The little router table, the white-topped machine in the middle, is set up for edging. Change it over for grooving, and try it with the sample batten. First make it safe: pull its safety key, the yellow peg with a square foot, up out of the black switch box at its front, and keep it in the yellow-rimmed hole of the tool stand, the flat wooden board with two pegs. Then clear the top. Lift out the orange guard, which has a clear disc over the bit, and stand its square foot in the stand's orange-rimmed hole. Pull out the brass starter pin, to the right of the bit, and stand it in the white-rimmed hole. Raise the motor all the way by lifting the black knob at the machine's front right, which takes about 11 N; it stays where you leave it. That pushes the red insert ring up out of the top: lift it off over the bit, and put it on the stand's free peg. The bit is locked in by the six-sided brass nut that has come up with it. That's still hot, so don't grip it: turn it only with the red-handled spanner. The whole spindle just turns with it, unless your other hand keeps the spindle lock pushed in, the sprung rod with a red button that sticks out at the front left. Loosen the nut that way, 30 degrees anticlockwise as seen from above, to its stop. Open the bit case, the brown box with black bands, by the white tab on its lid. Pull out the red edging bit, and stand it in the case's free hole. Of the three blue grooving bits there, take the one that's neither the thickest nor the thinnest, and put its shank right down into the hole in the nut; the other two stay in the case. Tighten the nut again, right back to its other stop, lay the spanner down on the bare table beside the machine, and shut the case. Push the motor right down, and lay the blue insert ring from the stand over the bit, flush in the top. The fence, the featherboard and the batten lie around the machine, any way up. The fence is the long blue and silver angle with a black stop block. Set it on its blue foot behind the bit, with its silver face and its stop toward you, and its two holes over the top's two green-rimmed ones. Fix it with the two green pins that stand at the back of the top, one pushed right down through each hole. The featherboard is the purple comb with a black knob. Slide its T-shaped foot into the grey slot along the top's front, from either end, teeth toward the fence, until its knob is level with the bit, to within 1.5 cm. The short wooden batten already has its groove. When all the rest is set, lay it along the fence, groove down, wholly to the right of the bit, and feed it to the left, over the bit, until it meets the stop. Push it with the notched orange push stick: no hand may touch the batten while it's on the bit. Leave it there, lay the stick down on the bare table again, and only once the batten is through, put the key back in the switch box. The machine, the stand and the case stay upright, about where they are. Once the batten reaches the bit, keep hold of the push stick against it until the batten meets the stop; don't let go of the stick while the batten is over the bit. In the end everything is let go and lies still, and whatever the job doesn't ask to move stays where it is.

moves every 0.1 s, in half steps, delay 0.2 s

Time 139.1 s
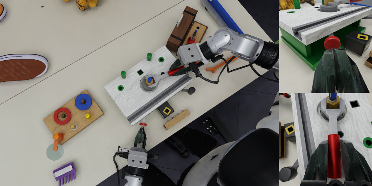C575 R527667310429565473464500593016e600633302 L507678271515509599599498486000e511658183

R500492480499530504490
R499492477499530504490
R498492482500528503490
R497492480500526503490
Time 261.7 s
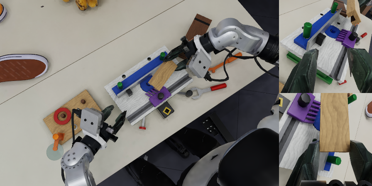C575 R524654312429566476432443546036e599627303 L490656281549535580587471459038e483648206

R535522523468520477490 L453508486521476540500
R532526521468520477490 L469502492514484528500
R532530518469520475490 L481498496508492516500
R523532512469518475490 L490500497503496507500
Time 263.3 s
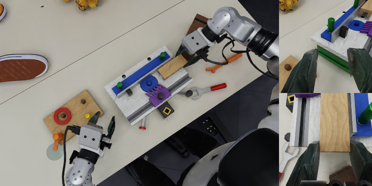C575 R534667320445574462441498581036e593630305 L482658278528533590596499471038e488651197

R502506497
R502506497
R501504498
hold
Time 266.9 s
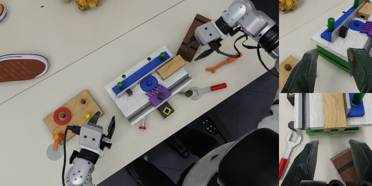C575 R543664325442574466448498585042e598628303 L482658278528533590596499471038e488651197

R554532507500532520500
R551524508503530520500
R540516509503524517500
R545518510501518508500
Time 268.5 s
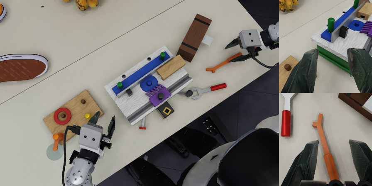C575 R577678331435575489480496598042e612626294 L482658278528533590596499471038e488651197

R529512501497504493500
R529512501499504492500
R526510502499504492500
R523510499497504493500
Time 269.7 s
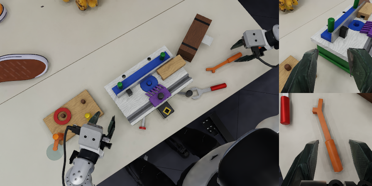C575 R582680332439578489482499598042e612627294 L482658278528533590596499471038e488651197

hold
hold
Re510524490
Re517552480
R498494506e515570479
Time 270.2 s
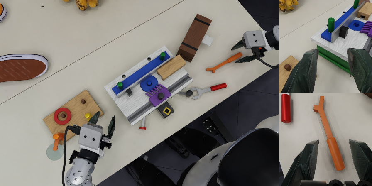C575 R583681331439579489482501598042e612629293 L482658278528533590596499471038e488651197

R489474522512500504500
R504484515508502499500
R513508492495502496500
R512520484490502497500
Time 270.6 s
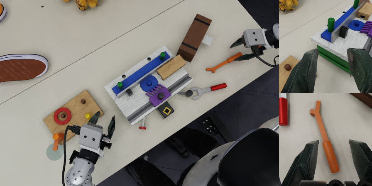C575 R582679333438578492482496598042e614636291 L482658278528533590596499471038e488651197

R512518487491502496500
R510512493495502496500
R504506498
hold
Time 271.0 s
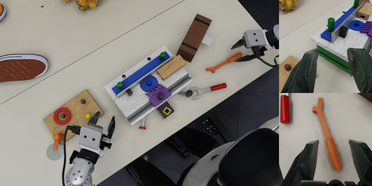C575 R583680332439579490482499598042e614637291 L482658278528533590596499471038e488651197

hold
hold
R500512500500496500500
R500524500500494500500
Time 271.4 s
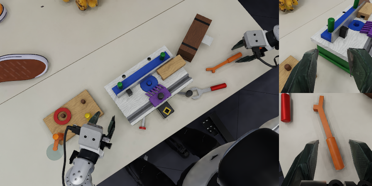C575 R583681332439579489482500598042e614638291 L482658278528533590596499471038e488651197

R503530500500492500500
R505530496500492497500
R506524499500494497500
R504522498500494497500
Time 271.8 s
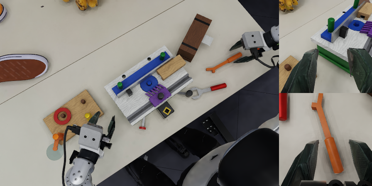C575 R583684332438578488479499598042e612640292 L482658278528533590596499471038e488651197

R504522498500494497500e487500511
R505522496500494497500e487498511
R504520495498494499500
R502514497
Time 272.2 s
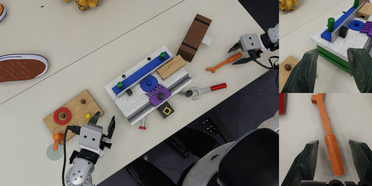C575 R583687332440579486476499597042e609642294 L482658278528533590596499471038e488651197

R501508496
R502504497
hold
hold
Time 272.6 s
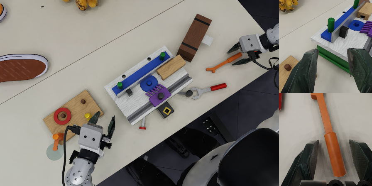C575 R583689332440579485475499597042e608642295 L482658278528533590596499471038e488651197

R500504497
hold
hold
hold
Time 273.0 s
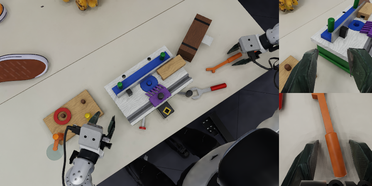C575 R583689332440579484474499597042e608642295 L482658278528533590596499471038e488651197

hold
R498498499500500500460
R500500500500500500460
R500500500500500500472
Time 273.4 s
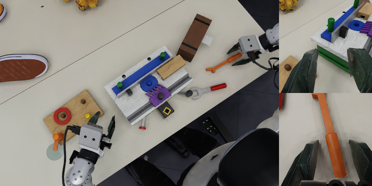C575 R583690332440579484474499596035e608642295 L482658278528533590596499471038e488651197

R500498503502502501485
R500500500500500500485
R500498500500500500485
hold
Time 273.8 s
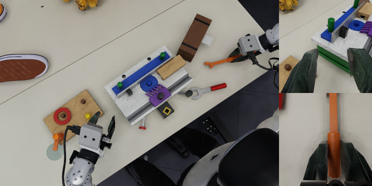C575 R583690332441579484474500596016e608642295 L482658278528533590596499471038e488651197

hold
hold
hold
R500492500
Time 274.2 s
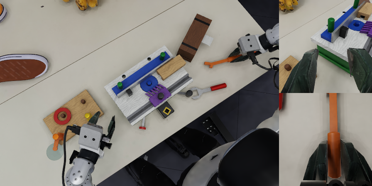C575 R583690332441579484474500597016e608642295 L482658278528533590596499471038e488651197

R500484500
R495454506506512502490
R489430512512524504490
R474422523526514509490
R449430530536496519490
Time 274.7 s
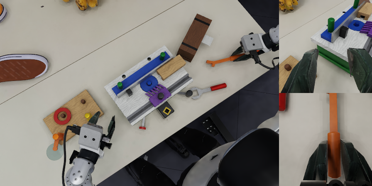C575 R585686332442580488478499598016e611639293 L482658278528533590596499471038e488651197

R453440538543484519490
R464444536545480513490
R469448537545480510490e496486505
R471448536546480508490
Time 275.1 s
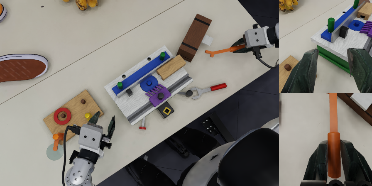C575 R580675336436577502479479595016e616631290 L482658278528533590596499471038e488651197

R473452534546480508490
R478456534544480507490
R475456534544480507490
R475456534544482507490
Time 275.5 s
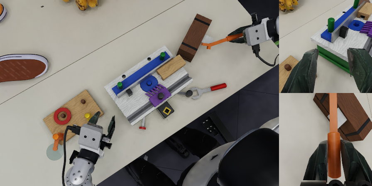C575 R574666341431571513469454583016e615630291 L482658278528533590596499471038e488651197

R477460528543482506490
R477460525544482507490
R476464520544482507490
R474470516544480507490
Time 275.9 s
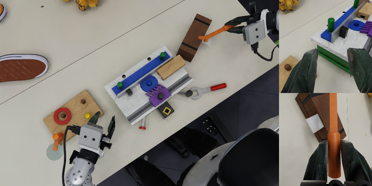C575 R569658347425562523462431562016e612632293 L482658278528533590596499471038e488651197

R473474507544480507490
R473478503544480507490
R473484493544480507490
R468488487543478509490
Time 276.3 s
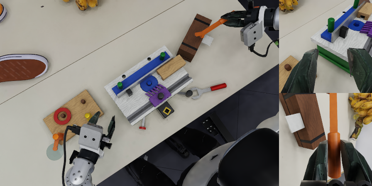C575 R565654349420553529460418541016e611634295 L482658278528533590596499471038e488651197

R466496475543478509490
R466500468546478508490
R468502462544480507490
R470498466541484508490
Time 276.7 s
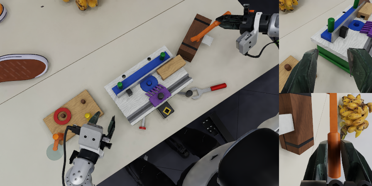C575 R560655346415542530460409515016e612637293 L482658278528533590596499471038e488651197

R474494474534488507490
R485490487524492505490
R490494490519494504490
R491498489516494505490
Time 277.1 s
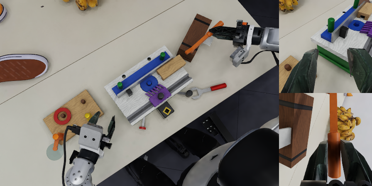C575 R556657340410533529463407493016e614643289 L482658278528533590596499471038e488651197

R491502486515494503490
R489498487515494503490
R489500487515494503490
R491500489515494503490
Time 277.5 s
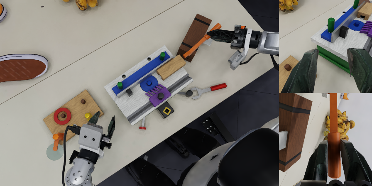C575 R554657337408529528465408483016e614646287 L482658278528533590596499471038e488651197

R494500491512496504490
R496498495508498503490
R498496499
R500496500
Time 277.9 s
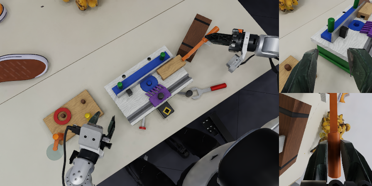C575 R553658335407527527467409477016e614647286 L482658278528533590596499471038e488651197

hold
R500496500
hold
hold
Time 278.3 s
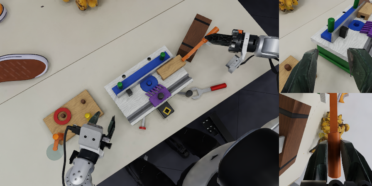C575 R553658335407526527468409476016e614648286 L482658278528533590596499471038e488651197

hold
hold
R497500498500502500490
R494500495501506498490
R490498493501508498490
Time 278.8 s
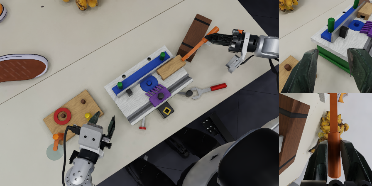C575 R553657335407525527468409475016e614648285 L482658278528533590596499471038e488651197

R489494492502506501490
R484494491
R483494490
R481496486
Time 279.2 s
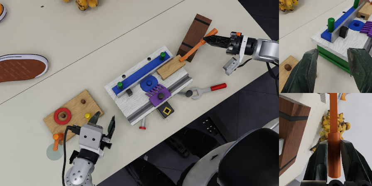C575 R551658334409526531466409475016e615650283 L482658278528533590596499471038e488651197

R482500484
R480500483
R480502483
R478502482
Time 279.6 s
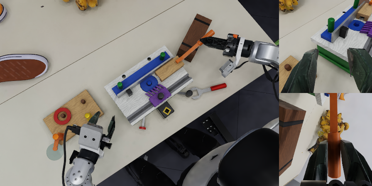C575 R548657332409525532466409475016e614651283 L482658278528533590596499471038e488651197

R478502482
R478502482
R478502482
R478502482
